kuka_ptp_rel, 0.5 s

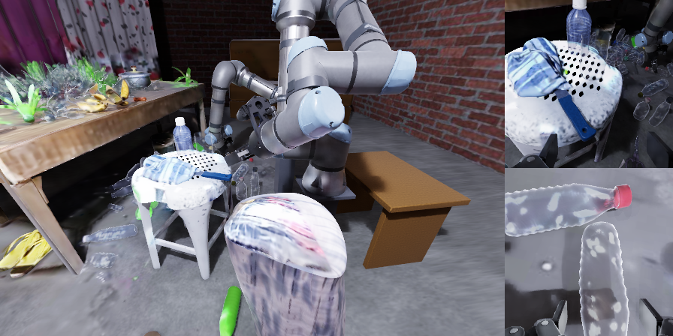R joints -121 -157 -100 -35 68 138, 281 -678 32, -50 -13 -86, -26 97 0, 74. L joints -13 -73 -135 -109 57 145, 303 288 518, 39 -72 -57, -84 -54 11, 87. Camera 353 847 778, -13 -87 -47, -99 15 0

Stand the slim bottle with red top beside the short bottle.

R: PTP_REL {A1 -0.19, A2 -0.69, A3 0.14, A4 0.70, A5 -0.08, A6 -0.20}
R: GRIP(33.3)
L: GRIP(87.6)
